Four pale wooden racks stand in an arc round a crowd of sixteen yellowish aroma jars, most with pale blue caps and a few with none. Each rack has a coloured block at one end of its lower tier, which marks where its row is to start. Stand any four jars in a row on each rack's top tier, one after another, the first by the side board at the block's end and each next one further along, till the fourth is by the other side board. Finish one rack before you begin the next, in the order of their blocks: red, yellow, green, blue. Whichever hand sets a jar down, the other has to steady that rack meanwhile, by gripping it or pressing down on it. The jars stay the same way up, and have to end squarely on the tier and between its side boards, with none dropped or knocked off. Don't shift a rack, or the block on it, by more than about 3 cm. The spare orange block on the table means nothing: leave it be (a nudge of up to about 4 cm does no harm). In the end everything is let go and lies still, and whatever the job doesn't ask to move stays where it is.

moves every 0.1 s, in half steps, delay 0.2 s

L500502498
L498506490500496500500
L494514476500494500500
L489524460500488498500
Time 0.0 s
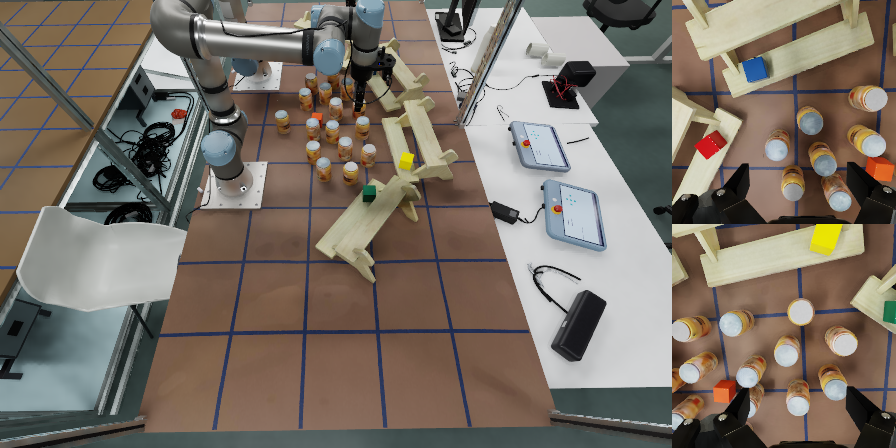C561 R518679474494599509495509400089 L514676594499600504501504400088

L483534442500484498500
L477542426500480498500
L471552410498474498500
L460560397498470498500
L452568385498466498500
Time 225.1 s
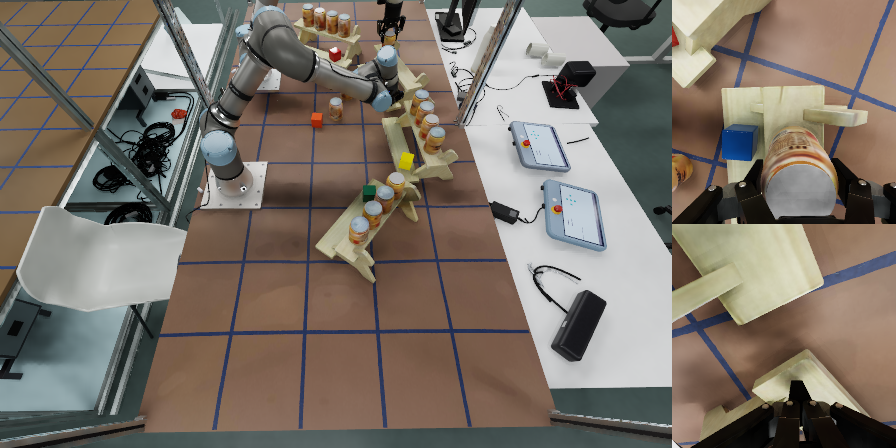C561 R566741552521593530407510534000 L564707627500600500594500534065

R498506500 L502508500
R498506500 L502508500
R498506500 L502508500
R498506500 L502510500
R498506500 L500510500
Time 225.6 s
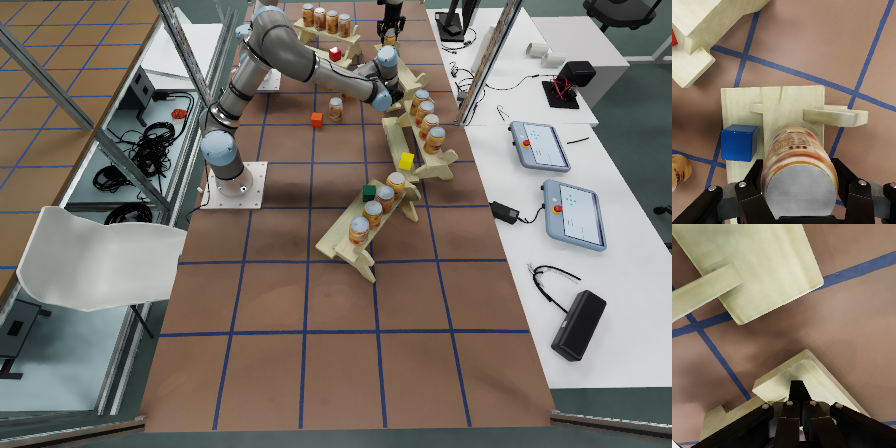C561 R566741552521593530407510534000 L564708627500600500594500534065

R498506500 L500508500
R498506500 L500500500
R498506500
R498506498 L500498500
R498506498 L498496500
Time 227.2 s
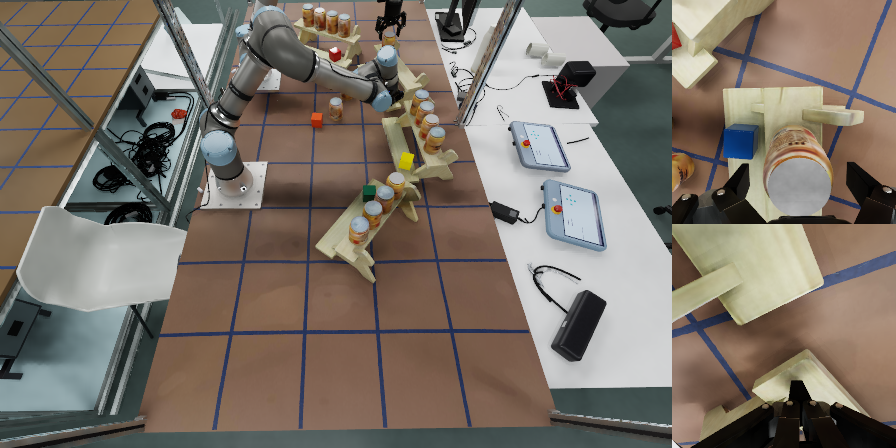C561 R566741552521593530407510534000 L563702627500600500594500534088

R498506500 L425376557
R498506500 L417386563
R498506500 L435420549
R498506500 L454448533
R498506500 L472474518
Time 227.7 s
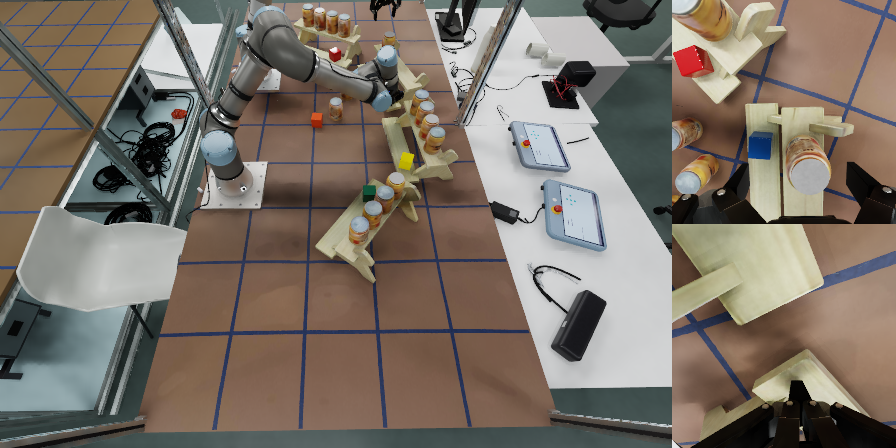C561 R566741552521593530407510534000 L553683635500600500594500534088

R498506500 L484488508
R498506498 L492496504
R498506498 L496500502
R498506500
R498506500
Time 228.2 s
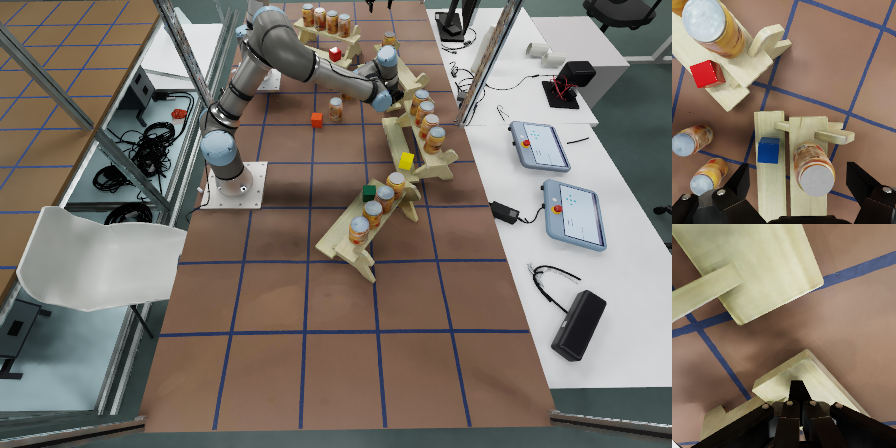C561 R566741552521593530407510534000 L550680637500600500594500534088

R498506500
R498506500
R498506500 L498506496
R498506500 L488520486
R498506500 L472542470
R498506498 L451568451
R498506498 L427594433
R498506500 L403618417
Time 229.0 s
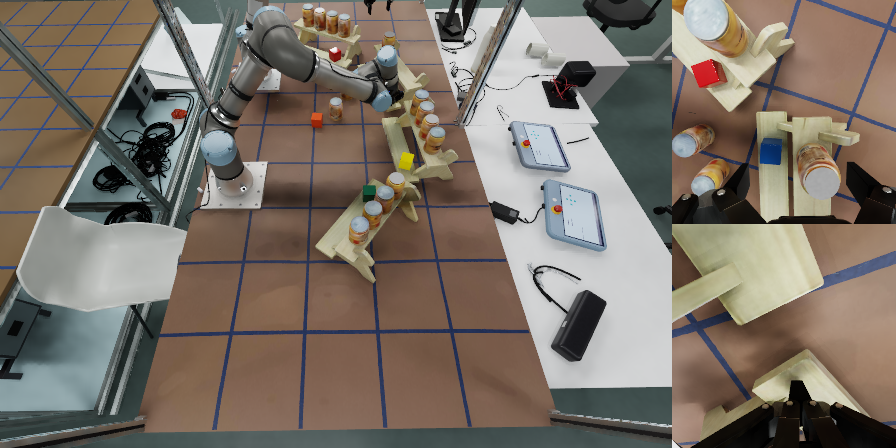C561 R566741552521593530407510534000 L547683636500600500594500534088

R498506500 L379638404
R498506500 L354652396
R498506500 L334658395
R498506500 L320660395
R498506500 L359620422
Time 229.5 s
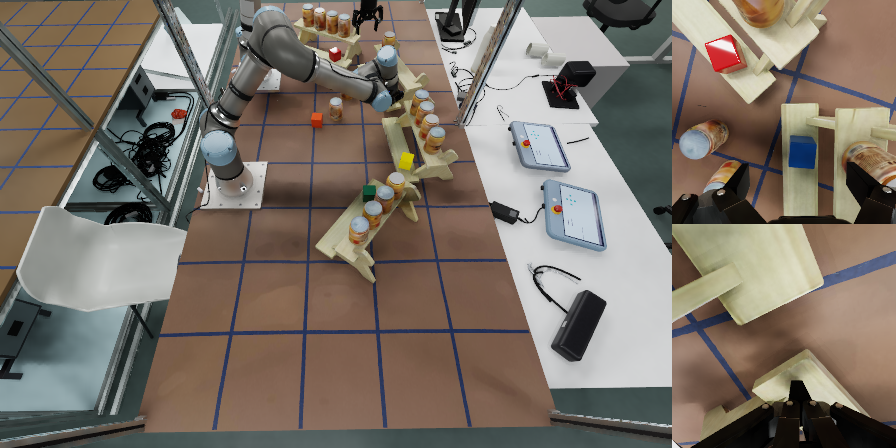C561 R566741552521593530407510534000 L528705621500600500594500534088

R498506500 L357616428
R498506498 L359608434
R498506498 L359602438
R498506500 L371592446
R498506500 L397570460
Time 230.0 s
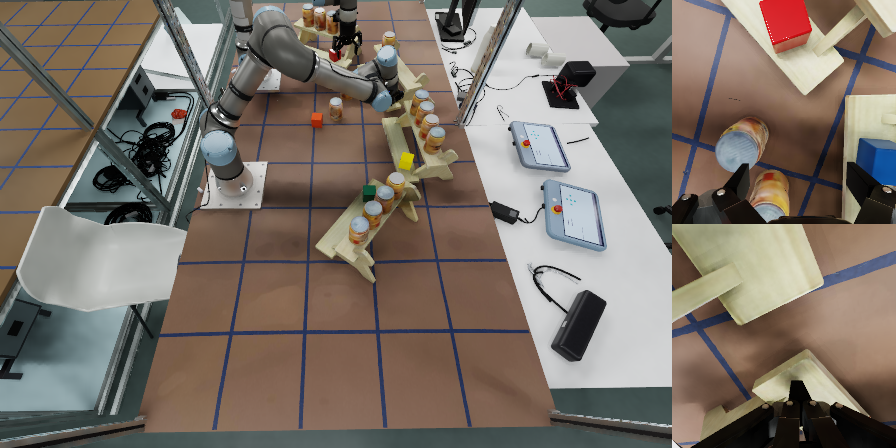C561 R566741552521593530407510534000 L508722610500600500594500534088

R498506500 L432546473
R498506500 L460526485
R498506500 L480512492
R498506500 L492506496
R498506500 L496502498
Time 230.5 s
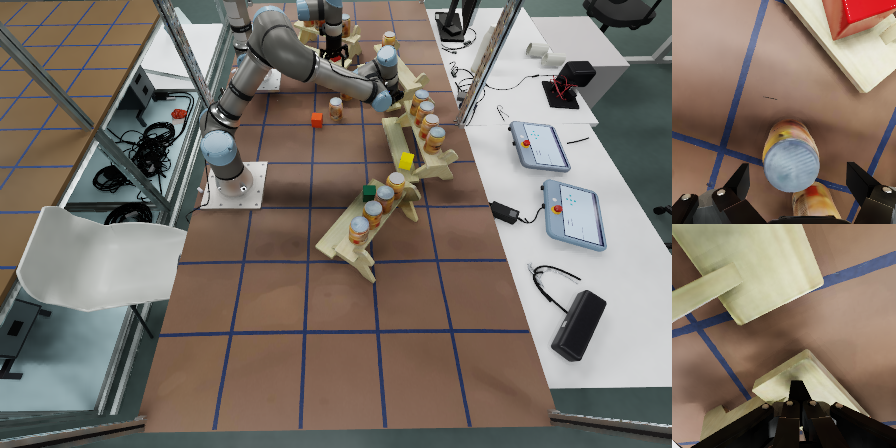C561 R566741552521593530407510534000 L495731605500600500594500534088

R498506498
R498506498
R498506500
R498506500
R498506500
R498506500 L504522500
R498506500 L504562500
R498506500 L502584500
R498506498 L498576500
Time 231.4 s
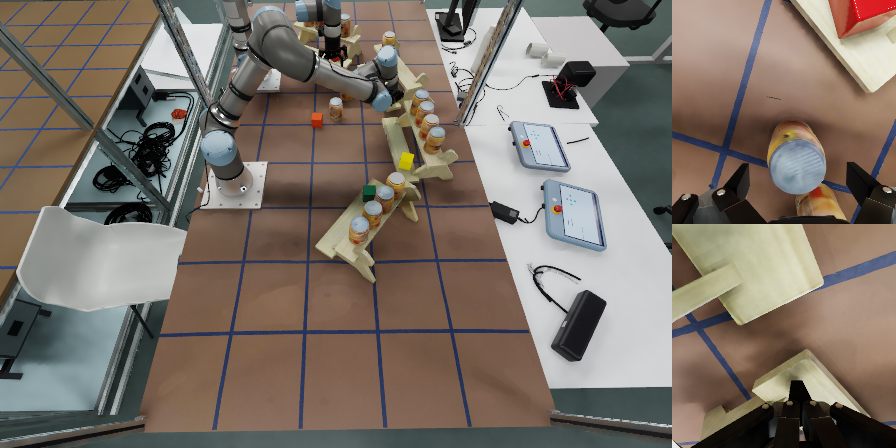C561 R566741552521593530407510534000 L495732605500600500594499534088

R498506498 L496554500
R498506500 L496532500
R498506500 L498516500
R498506500 L498510500
R498506500 L498506500
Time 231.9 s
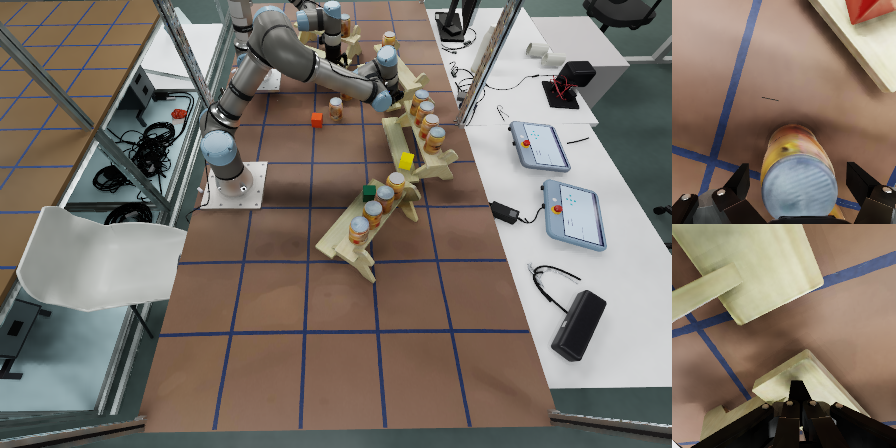C561 R566741552521593530407510534000 L495741605500600500594499534088

R498506500
R498506500
R498506500
R498506498
R498506498
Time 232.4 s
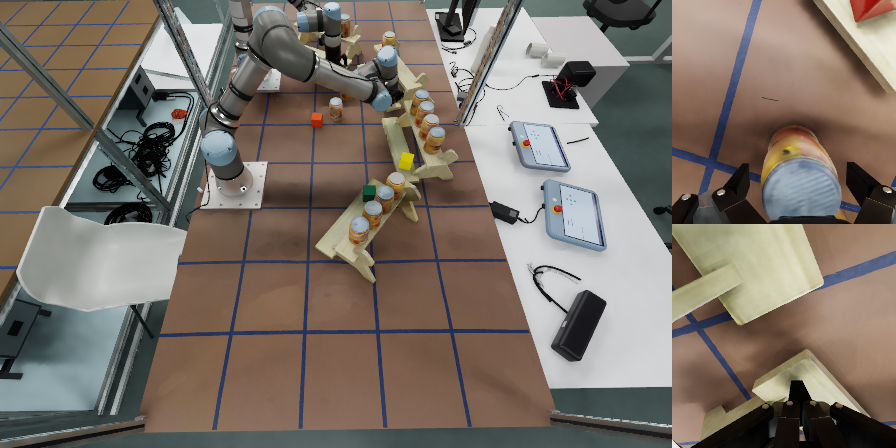C561 R566741552521593530407510534000 L495742605500600500594500534088

R498506500 L500498500500500500460
R498506500 L500496500500500500460
R498506500 L500494500500500500460
R498506500 L500492500
R498506500 L502478500500500500460
R498506500 L504464500500500500460
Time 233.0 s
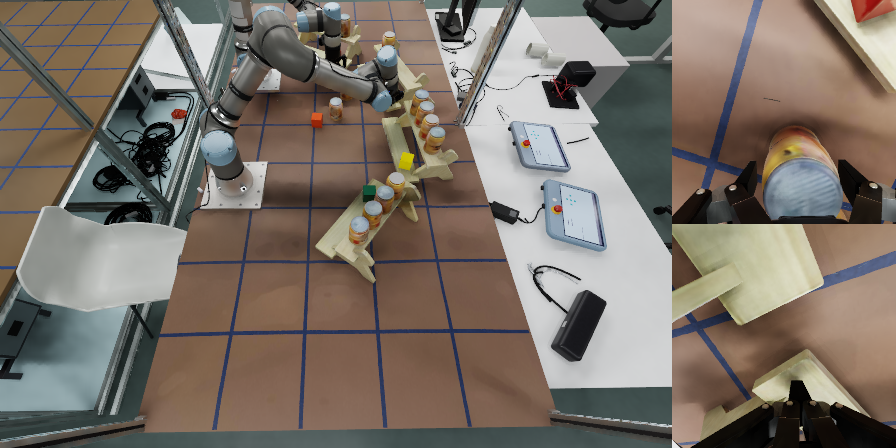C561 R566741552521593530407510534000 L494741605500600500594500534065

R498506498 L516424498500500500460
R498506498 L526388496500500500460
R498506500 L544362491
R498506500 L560346487
R498506500 L578344483
